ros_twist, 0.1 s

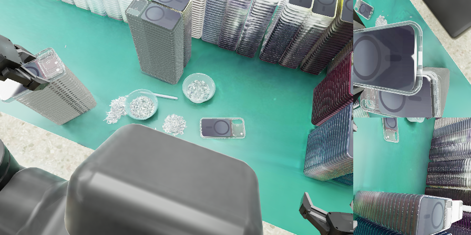R 255 -322 209, 78 23 -58, 28 -96 0, 107. L 239 415 327, 31 -21 -93, 56 83 1, 75. Camera 55 -17 854, 35 15 -92, 38 -92 0

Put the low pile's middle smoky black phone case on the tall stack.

right_twist: {linear: {x: 0.000, y: 0.000, z: 0.000}, angular: {x: 0.00, y: 0.00, z: 0.00}}
right_gripper: {position: 0.107}
left_twist: {linear: {x: 0.071, y: 0.112, z: 0.004}, angular: {x: 0.04, y: 0.01, z: 0.18}}
left_gripper: {position: 0.061}
